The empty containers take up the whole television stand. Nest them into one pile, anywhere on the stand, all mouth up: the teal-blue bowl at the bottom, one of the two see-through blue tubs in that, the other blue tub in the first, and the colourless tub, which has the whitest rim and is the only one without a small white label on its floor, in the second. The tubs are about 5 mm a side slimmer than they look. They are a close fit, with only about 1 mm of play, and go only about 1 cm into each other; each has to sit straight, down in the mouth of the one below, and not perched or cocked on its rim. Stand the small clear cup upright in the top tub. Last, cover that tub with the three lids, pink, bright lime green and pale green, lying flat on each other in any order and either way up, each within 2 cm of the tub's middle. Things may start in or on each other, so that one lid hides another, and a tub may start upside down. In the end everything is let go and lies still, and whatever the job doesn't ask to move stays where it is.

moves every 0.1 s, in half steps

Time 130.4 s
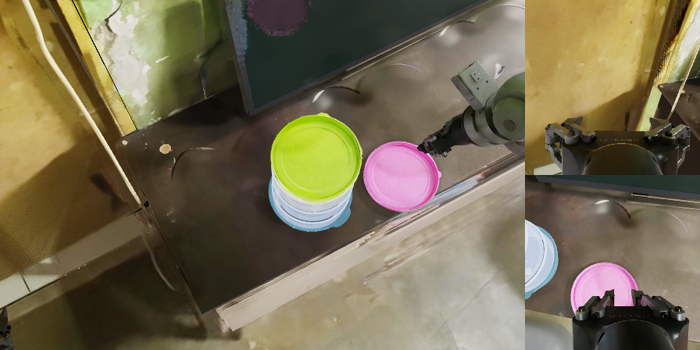C569 R574752364479594527580500560026e632611306 L394721285485558580598499519102e427670137

R525536514e499524510
R529538510
R523530510
R516524509500502497500
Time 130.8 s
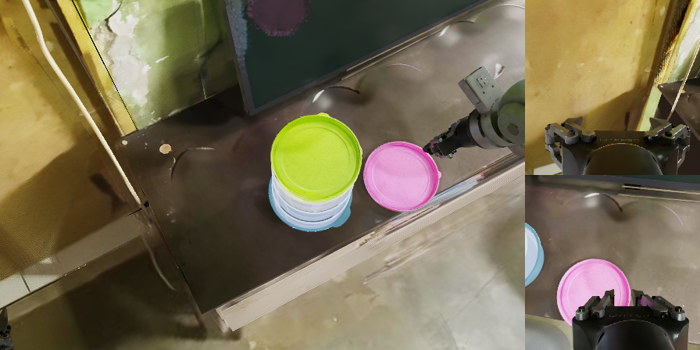C569 R579760367479594528581500559026e631615308 L394721285485558580598499519102e427670137

R513518506
R506510505e501508501
R506508503
R506510503
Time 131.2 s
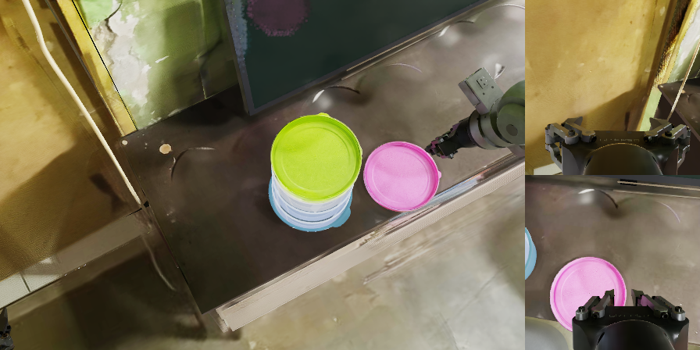C569 R581762368480594528581500559026e630616309 L394721285485558580598499519102e427670137

R507512504
R507510504
R504508504
R506510503
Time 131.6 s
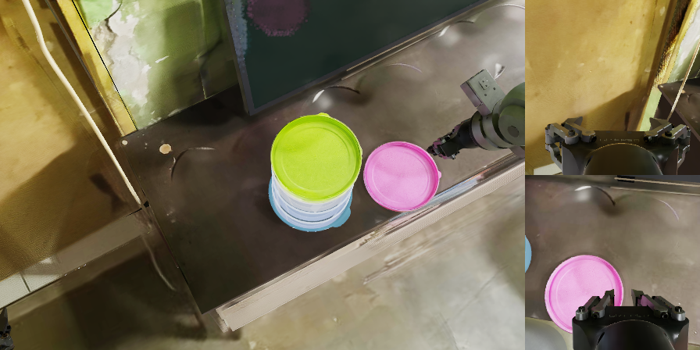C569 R582764368480594528581500559026e629617310 L394721285485558580598499519102e427670137

R503506503
hold
hold
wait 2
R499514501
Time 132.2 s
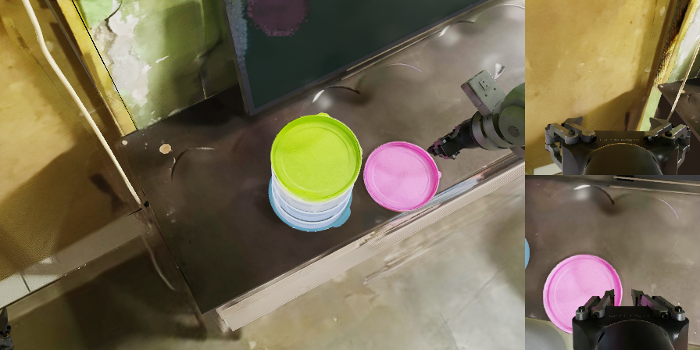C569 R582765369480594528581500559026e629618311 L394721285485558580598499519102e427670137

R497526500
R500538497500502500500
R501546499
R504538498
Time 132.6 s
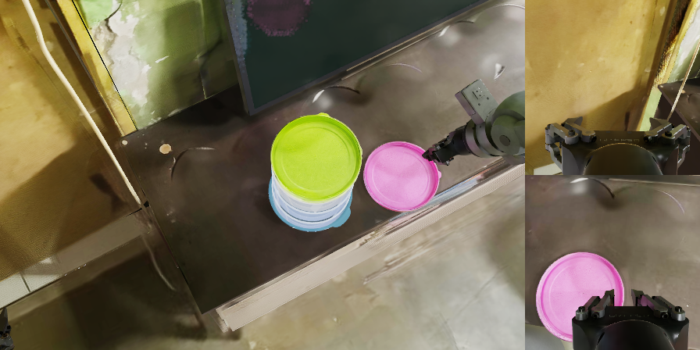C569 R582772369480594528581500558026e625621315 L394721285485558580598499519102e427670137

R503526500
R500512500500500500475
R500504500500500500475e505508497
R500502500499500501485
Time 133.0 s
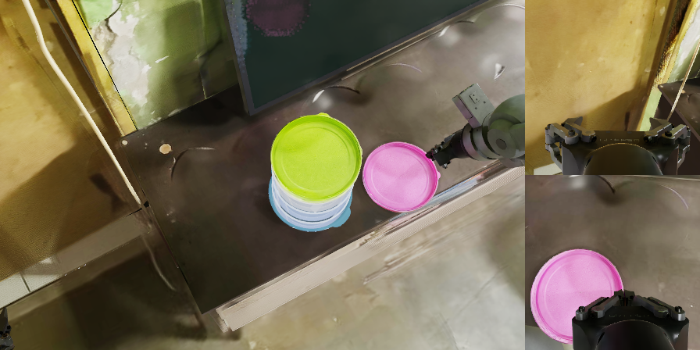C569 R582774369480594528581500558002e624623316 L394721285485558580598499519102e427670137

hold
hold
hold
R504480498
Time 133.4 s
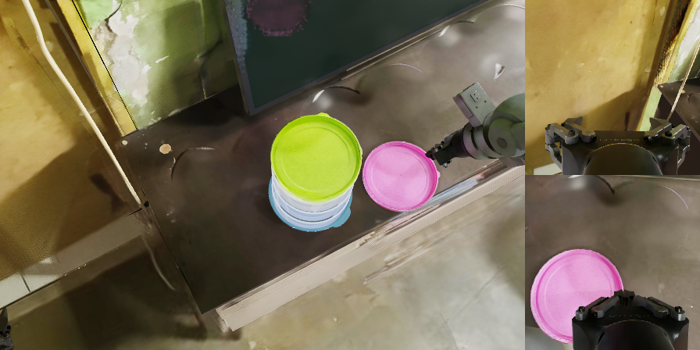C569 R582774369480594528581500558002e625623315 L394721285485558580598499519102e427670137

R504460498
R497448503
R495448503
R495470503
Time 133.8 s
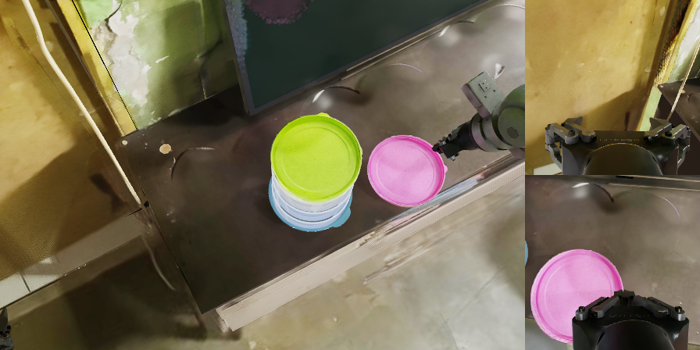C569 R582765369480594528581500558002e630619310 L394721285485558580598499519102e427670137

R495488503e512504487
Re509506492
hold
hold
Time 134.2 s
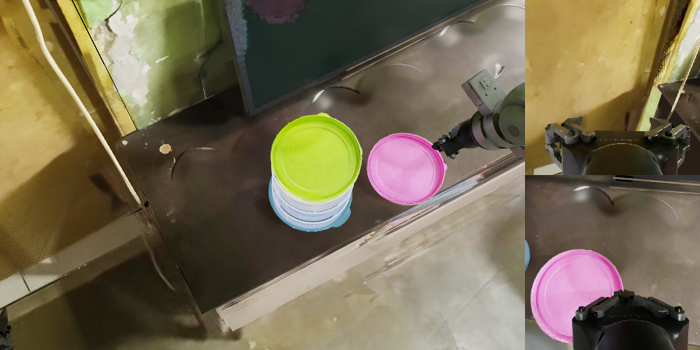C569 R582764369480594528582500558002e632619308 L394721285485558580598499519102e427670137

hold
R497486500
R496472499
R489438501
R483412498501500499499
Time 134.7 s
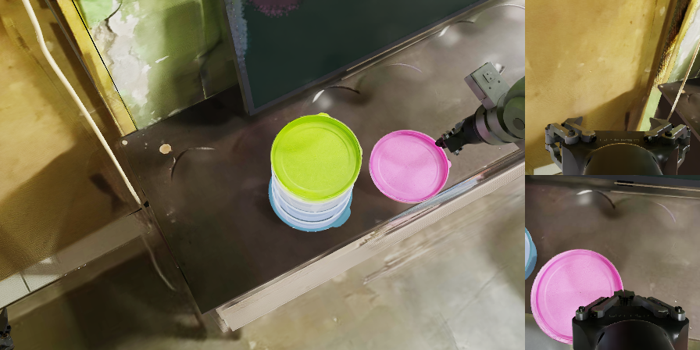C569 R582759368481594527581500558002e635618304 L394721285485558580598499519102e427670137

R473392503
R470386500e560540409
R469384502504500504499e533496439
R465382503504500504499
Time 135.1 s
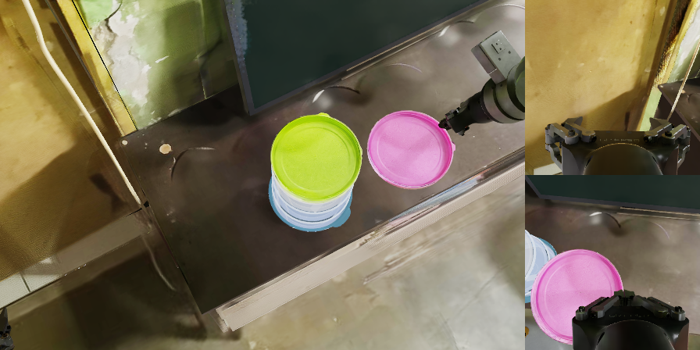C569 R578738366481594527582500558002e645620289 L394721285485558580598499519102e427670137

R476382503
R482388500505498497499e448346501
R465416491e442366510
R457442485501498493499
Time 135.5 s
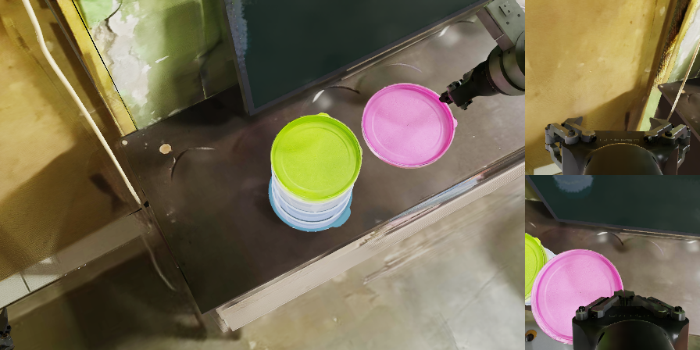C569 R572715367481593530582498558002e637594289 L394721285485558580598499519102e427670137

R436474478
R428488481e448454534
R441500479e442446534
R448500483
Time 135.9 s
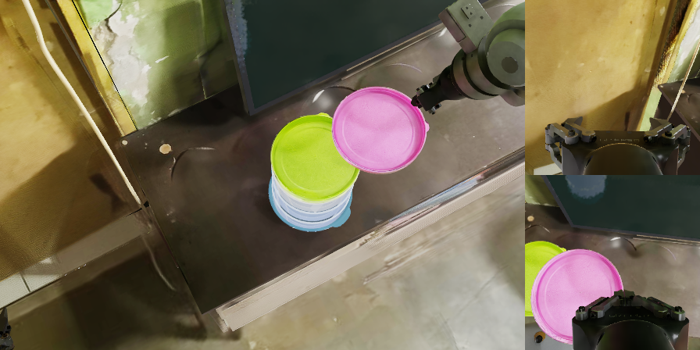C569 R559712363482594530582497558002e628585295 L394721285485558580598499519102e427670137

R437500481
R440498483
R441500482e446472530
R442500483e439468532
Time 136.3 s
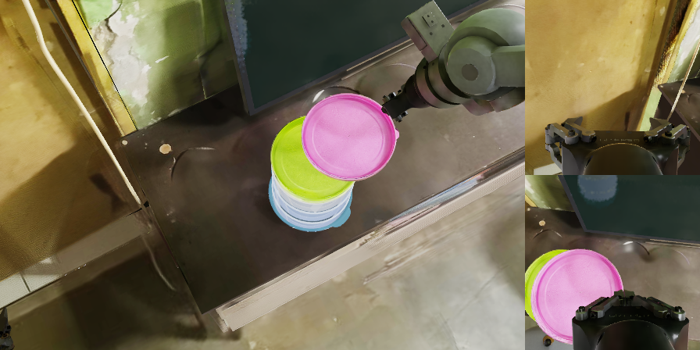C569 R546711360482594530582497557002e619582302 L394721285485558580598499519102e427670137

R448500483503498497499
R468500490
R477510490
R480516495
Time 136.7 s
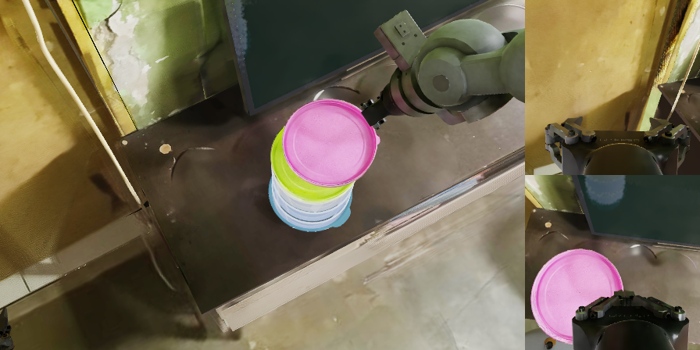C569 R539712358483594531582496558002e612579306 L394721285485558580598499519102e427670137

R480518493e469496520
R481514494e471494517
R486510495
R491510498
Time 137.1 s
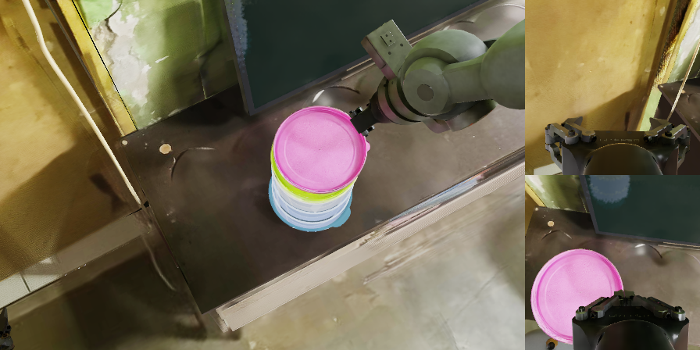C569 R536715356483594531581496558002e607579309 L394721285485558580598499519102e427670137

R496510502
R499510501
R497510503
R499510501
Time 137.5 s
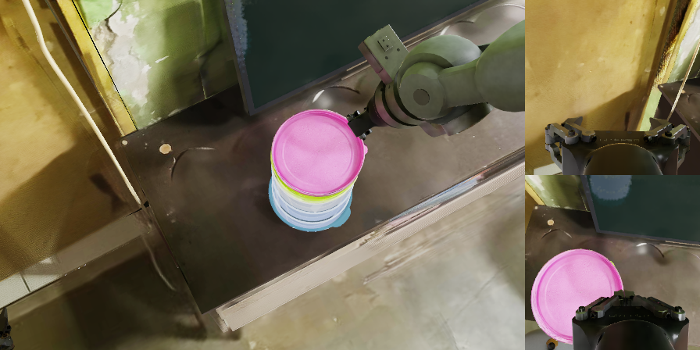C569 R536717356483594530582496558002e606580310 L394721285485558580598499519102e427670137

R500506503
hold
hold
hold
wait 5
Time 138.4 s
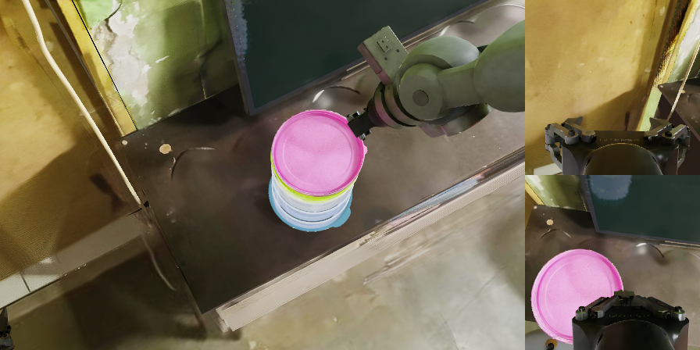C569 R536718357483594531581496558002e606580311 L394721285485558580598499519102e427670137

R500500500500500500525
R500500500500500500525
R500500500500500500520
R500500500500500500506
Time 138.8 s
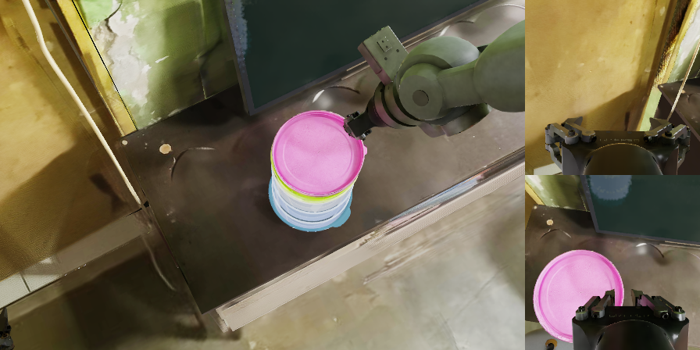C569 R536718357483594531581496558025e606580311 L394721285485558580598499519102e427670137

hold
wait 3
R500492500
R500486500
R499470499
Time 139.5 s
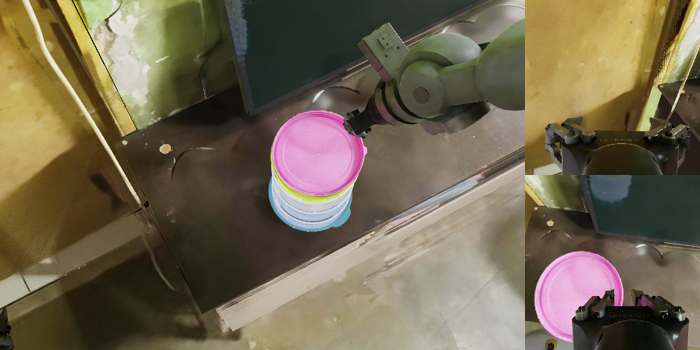C569 R536716357483594531581496558026e607579309 L394721285485558580598499519102e427670137

R501458496
R513454485500500500509
R527458473500500500509
R539470457500500500522
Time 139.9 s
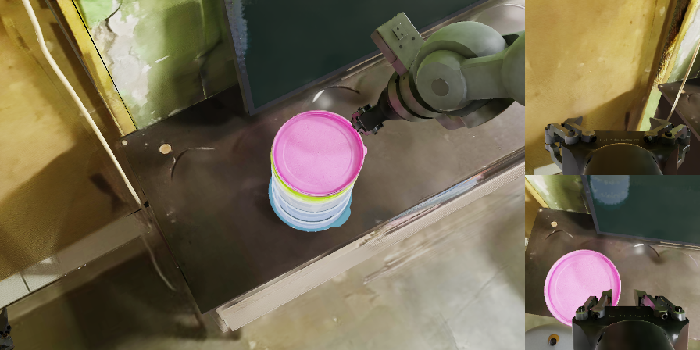C569 R539708353483594531581496558035e613576302 L394721285485558580598499519102e427670137

R545480449500500500518
R541488451497500500512
R535490458499500501518
R528490466500500500516
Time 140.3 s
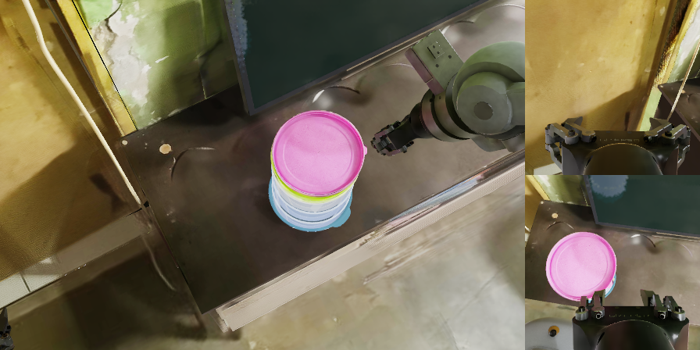C569 R546705346483594531581496558054e621575292 L394721285485558580598499519102e427670137

R524494468500500500511e514488464
R520494475
R519496479
R513496485
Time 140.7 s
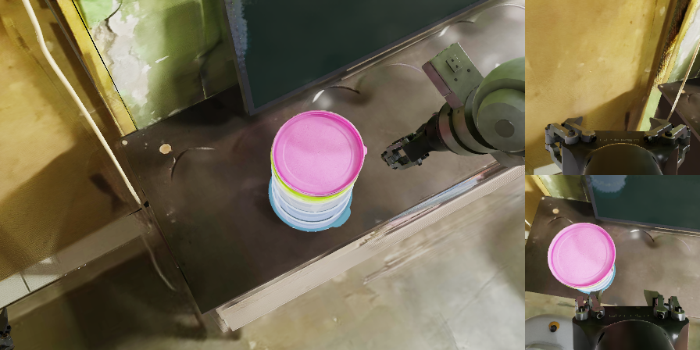C569 R551704341483593531581496558065e624573285 L394721285485558580598499519102e427670137

R511498485499502499506
R509498487499500499506
R511498488
R509498490e489482485
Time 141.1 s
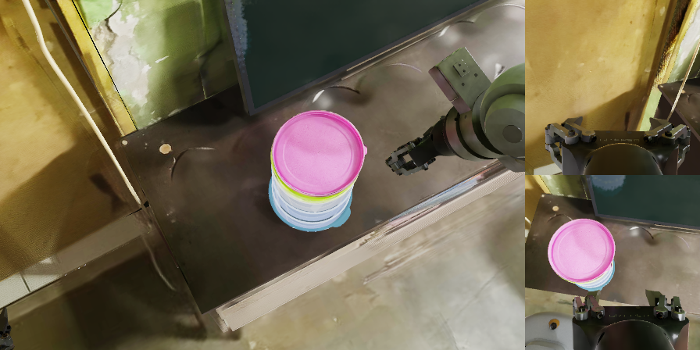C569 R552703339483594531581496558070e624572283 L394721285485558580598499519102e427670137

R508498488e486478485
R509500492
R504500496
hold
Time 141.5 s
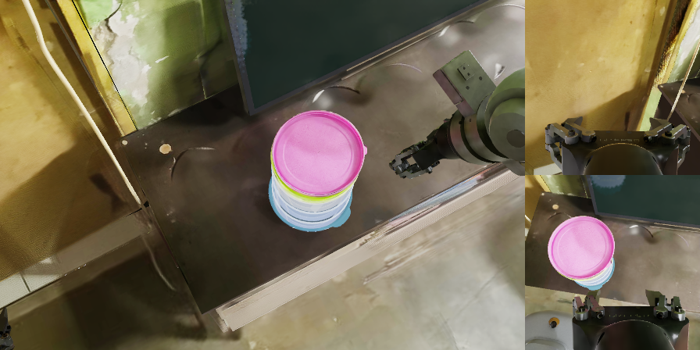C569 R553703338483594531581495558070e623570282 L394721285485558580598499519102e427670137

hold
hold
hold
hold
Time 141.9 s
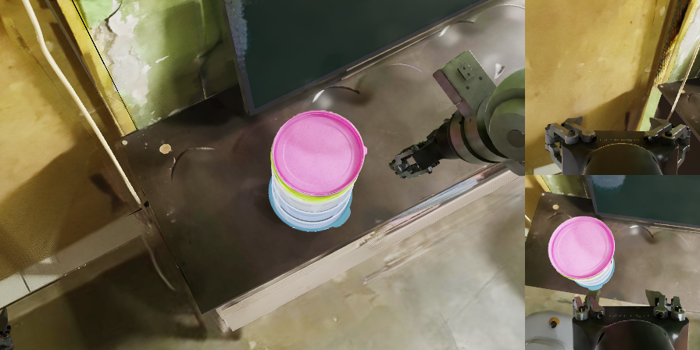C569 R553703338483594531581495559070e623570281 L394721285485558580598499519102e427670137

hold
hold
hold
hold
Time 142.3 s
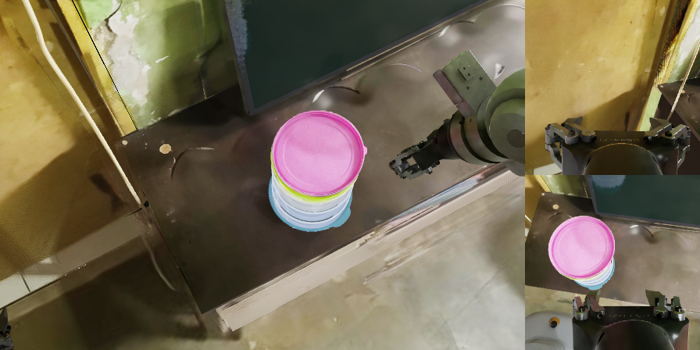C569 R553703337483594531581496558070e623570281 L394721285485558580598499519102e427670137

hold
hold
hold
hold
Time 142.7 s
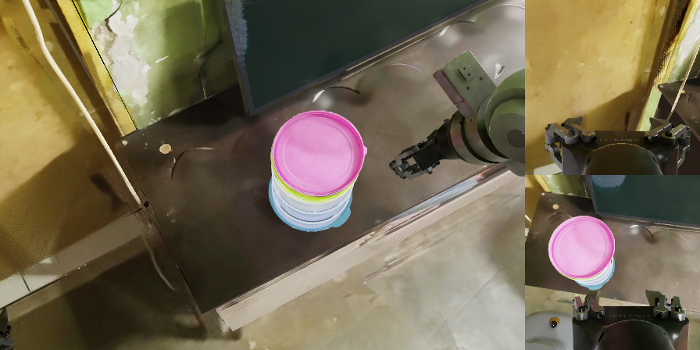C569 R553703337483594530581496558070e623570281 L394721285485558580598499519102e427670137

done
